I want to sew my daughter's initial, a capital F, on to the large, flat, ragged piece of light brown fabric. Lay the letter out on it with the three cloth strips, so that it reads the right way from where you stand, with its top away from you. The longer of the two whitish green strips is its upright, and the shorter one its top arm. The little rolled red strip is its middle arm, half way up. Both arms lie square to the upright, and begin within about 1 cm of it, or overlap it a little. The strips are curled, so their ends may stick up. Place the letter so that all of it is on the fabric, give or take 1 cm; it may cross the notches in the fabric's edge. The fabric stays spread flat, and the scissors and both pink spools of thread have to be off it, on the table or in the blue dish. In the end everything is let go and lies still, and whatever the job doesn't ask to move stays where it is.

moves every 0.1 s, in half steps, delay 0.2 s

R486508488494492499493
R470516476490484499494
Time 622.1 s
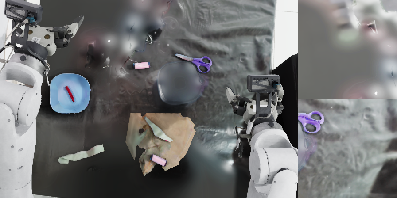C579 R563740304496557582600502504121e560738181 L444703342525524594597502474121e417732218

R457524466486478498487
R450530459481474497490
R464520471488482498493
R464518471487482496489
R452526462483474494490e538492499
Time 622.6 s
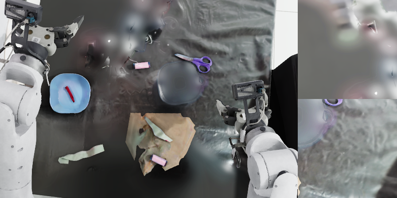C579 R554745297484566574598502519107e562738179 L444703342525524594597502474121e417732218

R464518473487480496494e542490500
R468520470487480494490
R454524462485476492491
R464518473489482493494
R462518473489480493490e548486511
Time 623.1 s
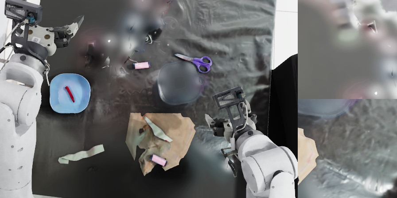C579 R544751289474575561593502536092e569736179 L444703342525524594597502474121e417732218

R455524464485474492491e561480518
R470522470489480491494
R468522472489480491491
R454528462484474488491e541484531
R462520471489480491494e551478531
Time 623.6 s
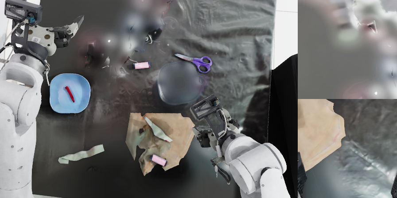C579 R534756281469583547585502552079e577734182 L444703342525524594597502474121e417732218

R470520472490480489491
R460526463488476486492
R464520471491480491495e525486535
R460520473493480491493e530480544
R463528467490474483494
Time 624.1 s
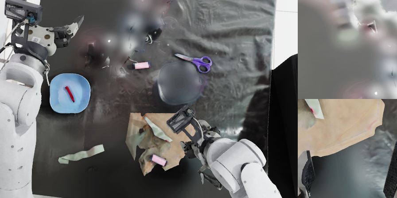C579 R524762272469590531574502567065e583731189 L444703342525524594597502474121e417732218

R468522470490480487500
R470518476492482489494e526472559
R468520472492480487495e523468565
R470520474494478487500
R484510488499488492500
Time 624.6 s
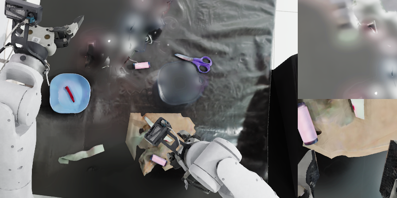C579 R514768264473595518561502579057e589726201 L444703342525524594597502474121e417732218

R484510490497490494494e505482538
R482510486497490492494e504478542
R486510490499490492500
R487508492499492494500
R489508491497494496500e501482532
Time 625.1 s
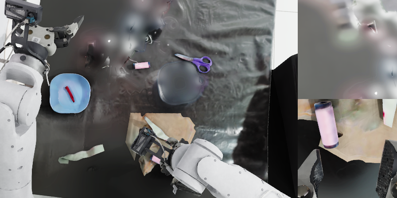C579 R509771259478597512552501586050e590721212 L444703342525524594597502474121e417732218

R489506493497494496500e505478536
R495506497499494494500
R493506495499494496500
R491504493499494496500e500480528
R495502497e504480526
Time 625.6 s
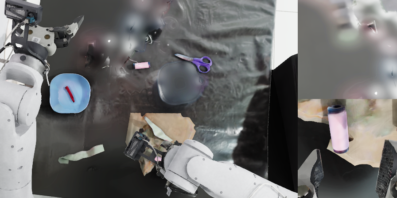C579 R506773257481598509547501588050e590719218 L444703342525524594597502474121e417732218

R501500504
hold
hold
hold
hold
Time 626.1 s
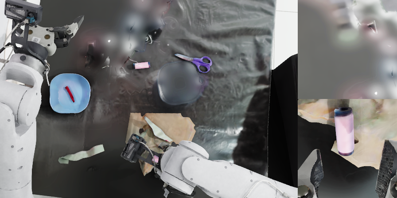C579 R505773256482598508545501589050e590716221 L444703342525524594597502474121e417732218

R500506500
R499510496
R499512494e510482515
R499512492498502500493e511474521
R504512497500500498493
R504512497
R501512496
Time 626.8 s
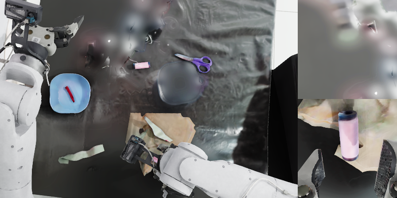C579 R505775255482598508546501589046e591714223 L444703342525524594597502474121e417732218

R499514496e506480517
R499514496e507474523
R506512503
R504512501
R504510499
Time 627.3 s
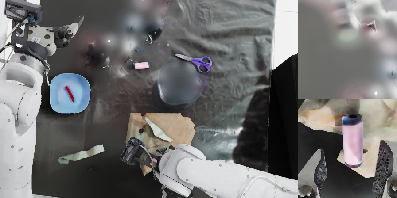C579 R504778254482598508545501589043e591711226 L444703342525524594597502474121e417732218

R502512498e504486512
R502516498e504482514
R504512501
R502508502
R500506500
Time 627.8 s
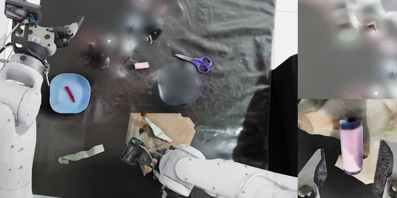C579 R505781254482598508545501589043e592709228 L444703342525524594597502474121e417732218

R500506500
R500506498e502486512
R500508498e502484514
R502506502
R500506500
